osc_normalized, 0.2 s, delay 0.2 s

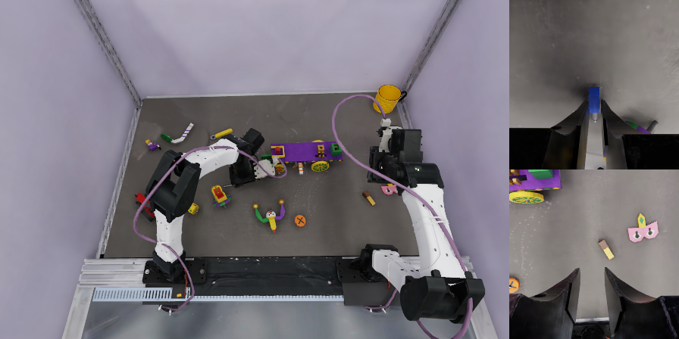R 249 -319 184, 60 -3 -80, -4 -100 1, 28. L 309 111 18, 4 -9 -99, -99 -12 -3, 11. Camera -162 12 954, 49 4 -87, 0 -100 -4

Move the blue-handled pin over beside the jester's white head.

[0.000, 0.000, 0.000, 0.000, 0.000, 0.000, 0.36, -0.030, -0.060, 0.040, -0.061, -0.012, -0.026, 1.00]
